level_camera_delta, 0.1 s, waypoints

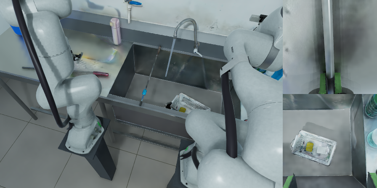R 448 571 617, 14 87 47, 96 -1 -26, 88. L -476 947 876, 1 100 0, -11 1 -99, 10. Camera 1313, 0 81 58, 100 0 0

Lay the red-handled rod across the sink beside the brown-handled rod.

L513464500498500499490
